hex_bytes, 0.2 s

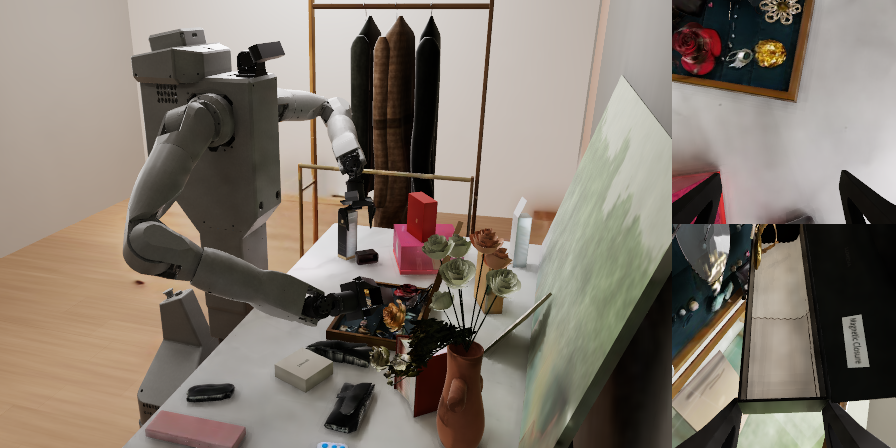R 109 762 1498, 77 17 62, -20 -86 48, 49. L 78 698 1889, 9 87 -48, -97 18 13, 73. Camera 888, 0 34 94, 100 0 0

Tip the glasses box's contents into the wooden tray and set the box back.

7F28138037297FE6E8E8C800800800800800800330
